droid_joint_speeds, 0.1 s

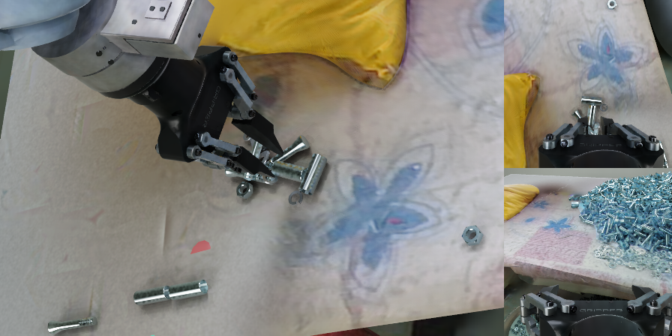R joints -112 77 72 135 20 -33 -39, 297 -330 111, 78 23 -58, 26 -96 -3, 103. L joints 127 68 -60 -80 -46 9 46, 526 199 37, 0 -1 -100, -94 35 0, 19. Camera 109 -233 710, 46 49 -74, 4 -84 -54

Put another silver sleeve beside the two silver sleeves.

[0.00, 0.00, 0.00, 0.00, 0.00, 0.00, 0.00, 0.00, 0.00, 0.00, 0.00, -0.01, 0.00, 0.01, -0.01, 0.82]
